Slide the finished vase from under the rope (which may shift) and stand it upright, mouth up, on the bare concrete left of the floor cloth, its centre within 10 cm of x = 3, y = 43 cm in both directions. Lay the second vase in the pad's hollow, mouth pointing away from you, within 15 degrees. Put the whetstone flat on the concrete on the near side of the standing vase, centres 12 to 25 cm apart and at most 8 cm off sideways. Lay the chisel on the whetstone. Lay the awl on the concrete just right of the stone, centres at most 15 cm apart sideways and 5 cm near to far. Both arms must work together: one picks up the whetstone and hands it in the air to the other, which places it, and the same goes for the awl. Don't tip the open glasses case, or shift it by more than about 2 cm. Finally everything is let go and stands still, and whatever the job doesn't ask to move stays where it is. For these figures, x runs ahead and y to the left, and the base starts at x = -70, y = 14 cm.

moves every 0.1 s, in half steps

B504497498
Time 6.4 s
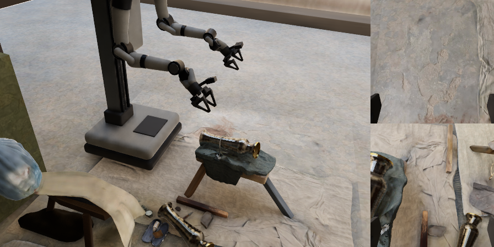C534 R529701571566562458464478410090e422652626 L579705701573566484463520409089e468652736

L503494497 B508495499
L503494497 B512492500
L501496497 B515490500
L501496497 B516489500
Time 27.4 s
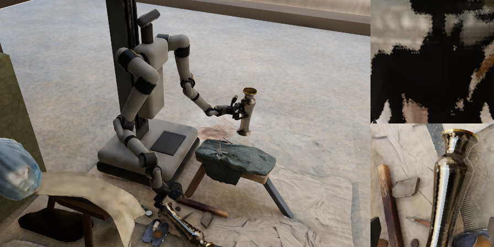C534 R489784501559581494444536426090e424726576 L601786696596499473473497404075e500726691

L519466503500500489490
L519468503501500491490
L516472502501500491490
L518468501501500491490
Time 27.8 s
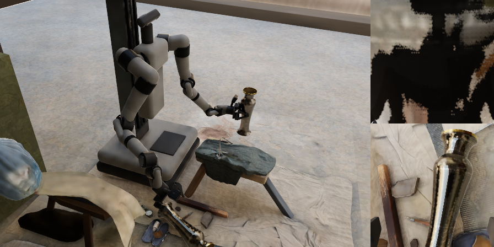C534 R489784501559581494444536426090e424726576 L601786697596499473473497404075e500726691

L519466503501500491490
L518466501501500491490
L518470501501500491490
L512476502501500493490e517490499
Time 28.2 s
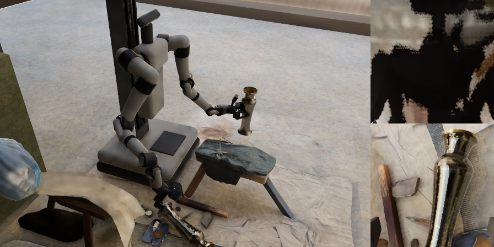C534 R489783501559581494444536426090e424726576 L601785697596498473473497404075e500726691

L512476502500498494490e517488499
L516468498498500490490e517490504
L520466496500502489490
L523462508502498488490
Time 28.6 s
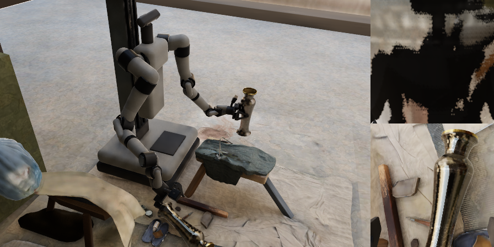C534 R489783501559581494444536426090e424726576 L600786696596499473473496404075e501726691

L522464506503500490490
L519466503501500491490
L518468501501500491490
L518468501501500491490
L518468501501500491490
R502518504503502501500 L518478501501500491490
R500536506505502502500 L519488503501500491490
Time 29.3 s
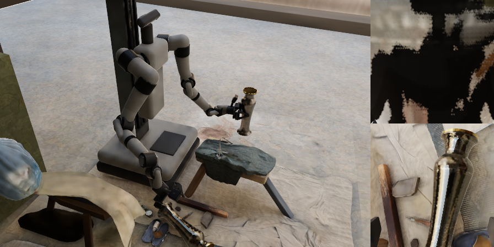C534 R489784501559581495444536426090e424727576 L601786696596498473473497404075e501726691

R501562513508504503500 L519504503501500491490
R502580516510506504500 L519514503501500491490
R503566514508504503500 L519506503501500491490
R502568514509504505500 L521508504501500491490
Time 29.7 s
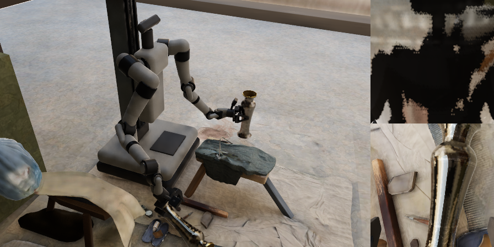C534 R489795503558582498441540429090e426733576 L602791697596497473473497404075e501733691

R501574513509506505500 L520518502501500493490
R504564509506504504500 L513520501
R502572514507504506500 L505532502
R502576514507506506500 L505538502
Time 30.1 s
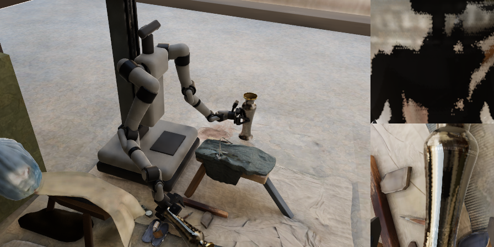C534 R489805505556583500438542433090e428740575 L604796697596496473473498404075e502739691

R503566512506504504500 L505532502
R502574516507504506500 L507530501
R503578514507504506500 L507528501
R507568512506504504500 L507526501
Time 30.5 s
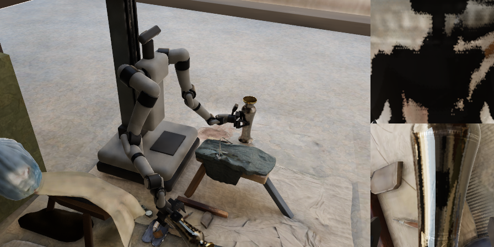C534 R490818508555583504436545438090e431747575 L604802697596495473473498404075e502745691

R510570509504504505500 L507522501
R518576506502502506500 L507518501
R518554506 L504510500
R519544503 L502510499
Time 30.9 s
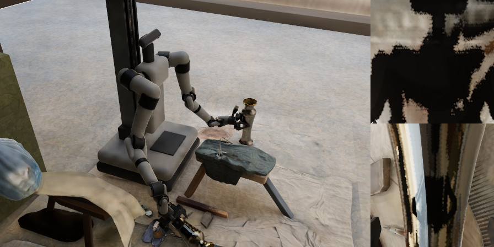C534 R492829509554584505434546441090e436751574 L605805697596495473473498404075e503749691

R523550499 L500512500
R528552506 L500514500
R525544507 L500514500
R513524501499500503460 L500510500500500500515
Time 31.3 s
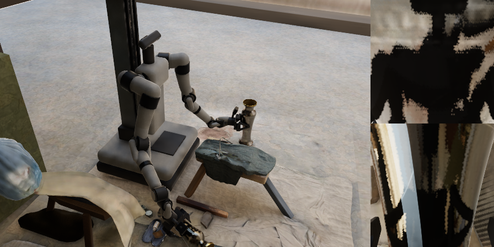C534 R496836509554584505434547441082e441751573 L605807697596495473473498404076e503751691

R508512499499500503460 L500506500500500500515
R501508497497500503460 L500504500500500500513e492508501
R497510499497500503460 L491518499e489510500
R496510500497498503460 L480538499497500510500
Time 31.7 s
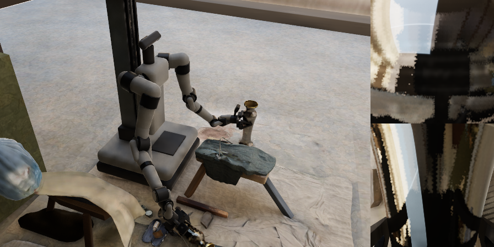C534 R497836509555584506434547441073e442751572 L608801697596489473472501404088e503751691

R496510500497498503460 L478542500497500510500
R498510501 L478542500497498510500
R499492503 L459542506497498510500e423546508
R498474501 L443536508499500509500e387560514
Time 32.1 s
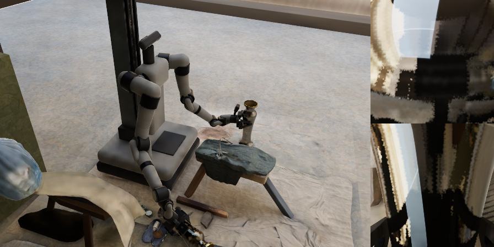C534 R496836510553584506434547442073e441752573 L607799697595488472472501404089e498754692

R502454499 L414548516500500511500
R507440491 L396564521498498516500
R517436484494500496490 L406560524498496516500
R521432483493500494490 L413538519502500514500
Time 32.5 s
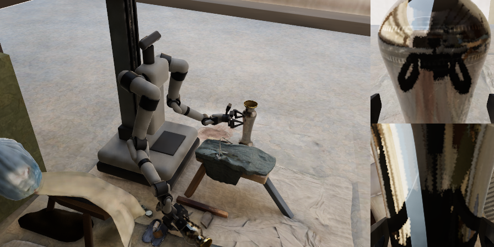C534 R495828512552585507433546442073e437754576 L594801700595490471471501404089e477761695

R519430488494500496490 L415520513506502515500
R516438491495500498490 L419518514506502515500
R523426493494498496490 L421516507514506523500
R528412499495496493490 L425494496521510526500
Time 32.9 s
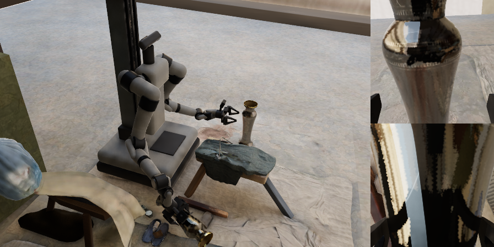C534 R496817513551586507432546442073e436754576 L582794700594497467467507406089e459762700

R538398504493494494490 L435466490528514525500
R542394507491492495490 L447468487530516531500
R548402511493492492490 L455470484528514527500
R550408512493492492490 L456478488528512525500
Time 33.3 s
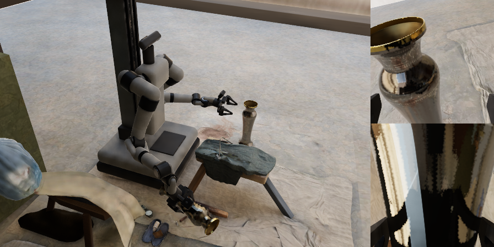C534 R502801517553584509436547439073e435754575 L576778696590516458456521413089e446757709

R544418512491492495490 L459490491523512525500
R538426508491492495490 L465490493520512522500e471488510
R545420516491490495490 L465478488519510525500e478490505
R558408526493488492490 L463460489520510527500
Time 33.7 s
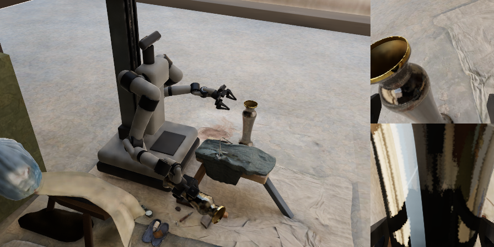C534 R508789522553584510440546435073e434751572 L572766692583532454445530422089e443752714

R563404528492488490490 L466460490511508521500
R557404528492490492490 L470462495504504520500
R557402533492492492490 L473466503499498520500e504368600
R558406535492490490490 L477468497497504519500
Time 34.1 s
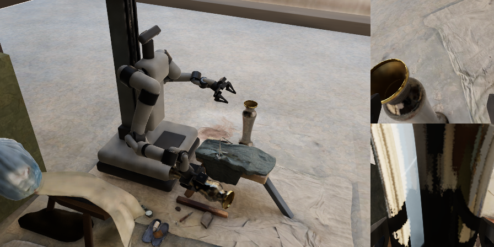C534 R516776528555583511447545429073e437743573 L569754689578538450439527426089e444735729

R542430524497496497490 L479490507495496515500
R544432529497496497490 L478484509495492513500
R552426543494494496490 L480476510488494513500
R545436536495494493490 L484484513494492511500
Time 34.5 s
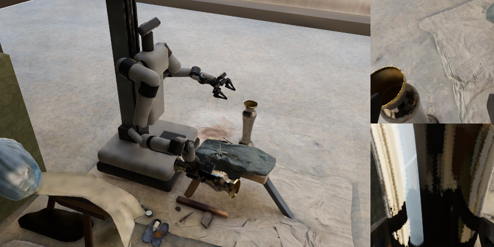C534 R523768536555582513450545426073e441736576 L567746688577539449438522424089e443725728

R542438534497496493490 L483488511494492511500
R543444536496498495490 L480484510492492512500
R548446543495496493490 L483482511491492510500
R552444552496496491490 L482482508490492513500
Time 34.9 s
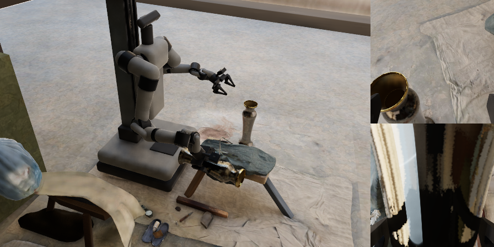C534 R529763544554583515453545424073e444729581 L566740687577538449440517422089e441718726

R551448550494498492490e522458543 L481480506488494513500
R543454543495498493490e523464540 L482486508492494512500
R548454554498496490490 L482486508491492510500
R551456557498496490490 L480484508489494511500
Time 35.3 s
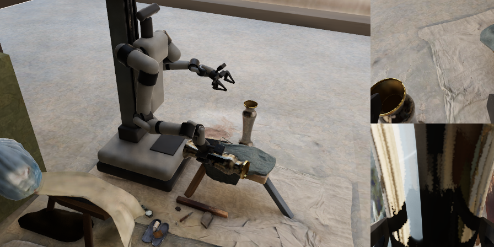C534 R534760554554583515455544422073e446723588 L565732687577536448441511420089e440711723

R542462550498498490490 L482488509492494512500
R541466546497500493490e514462540 L482486508490494513500
R541472548495500493490e517458547 L480484504488494513500
R548464558499498492490 L481484506489494511500
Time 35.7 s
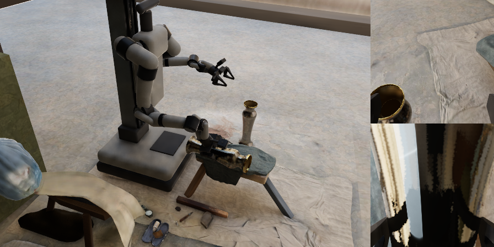C534 R539760565554583515456543421073e446717595 L564725686578534448443505418089e439704721

R554458564502498488490 L480484504490494513500
R551466555496500491490 L480482504488494513500
R540472551498500494490 L480484504490496513500
R542470554498498494490e521456541 L480488504490496513500
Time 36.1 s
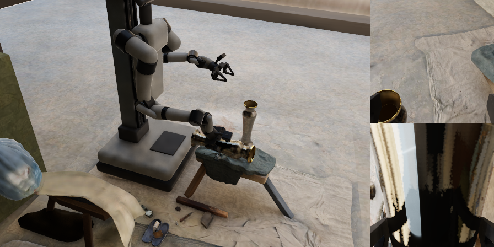C534 R545760577555582517459544420073e447710600 L563718686578533447444500417089e437697718

R550468553495500493490e526456548 L479492502490496513500
R554464564500498489490 L480492504490496513500
R553470567502498488490 L481504506494496511500
R546480544498500490490 L483518507496496510500
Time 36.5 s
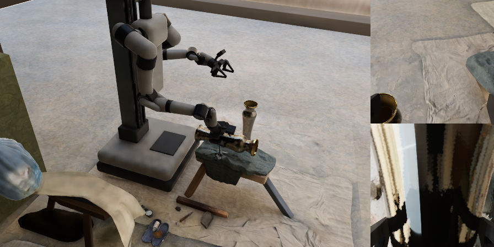C534 R550760589556581517460544419073e450704607 L562713685578532446445495417089e436692716

R532482519497500493490e517492521 L485526506497498510500e490494496
R529484518498500494490e517496519 L486528508499498509500
R533482523499500492490 L486530508499498509500
R534478519499500492490e511498500 L486530508499498509500e491498499
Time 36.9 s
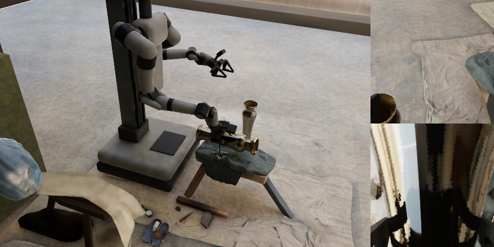C534 R552762594555582517461544419073e452704609 L562712685578531446445495417089e436692716

R532476510499502492490 L486532508499498509500
R529484503499502492490 L486530508497496510500
R529486503497500493490 L485532511498496512500
R527488502497500493490 L485532511500498511500
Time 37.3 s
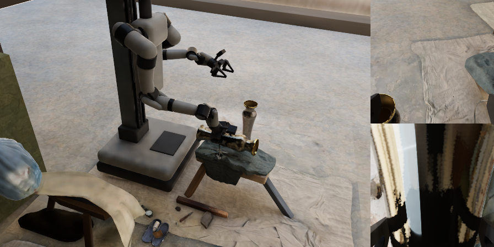C534 R552764595555582517460544419073e452704609 L562712685578531446445495417089e436692716

R529486501496500491490 L487530510499498509500
R528486499496500491490 L486528508499498509500
R527486502497500493490 L485530511498496512500
R526484500497500493490 L485530511497496510500
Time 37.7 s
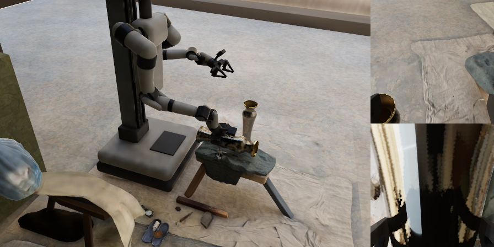C534 R552767596554582517460543419073e452703609 L562712685578531446445495417089e436692716

R528476499498500490490 L487530510499498509500
R532470498498500490490e512498508 L487528510499498509500
R529470497498500490490e512498508 L487530510499498509500
R527470498499500492490 L485530511499496509500
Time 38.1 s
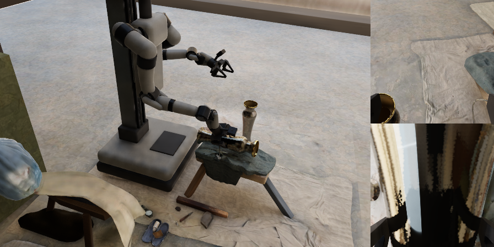C534 R553768596555582517461543419073e453703609 L562713685578531446445495417089e436692716

R525472498499500492490 L485530511500496511500
R524472496499502492490 L486530508500498511500
R524472496499502492490 L486528508499498509500
R524470496499500492490 L486528508499498509500
R526470494499500492490 L487528510499496509500
R526470494499502492490 L487528510499496509500
R526470494499502492490 L487528510497498510500
R526470494499500492490 L486528508497498510500
R526470496497500493490 L487530510499496509500
R526470496497500493490 L487530510499496509500
R526472494497502493490 L485530511499496509500
R526470494497502493490 L485530511497498510500
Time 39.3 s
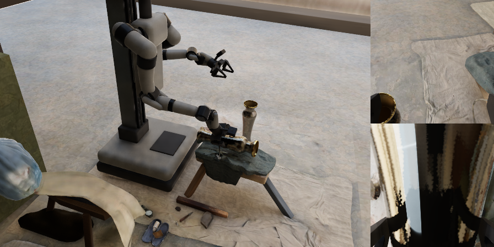C534 R553768596555582517461543419073e453703610 L562713685578532446445495417089e436692716

R526470494497502493490 L486528508497498510500
R524472495497502493490 L486530508500498511500
R523472493497502493490 L487530510500496511500
R523472493497502493490 L487526510499496509500
R525472492497502493490 L487526510499496509500
R525472492497502493490 L487528510499496509500
R525472492497502493490 L486528508499498509500
R524472495497502493490 L487528510499498509500
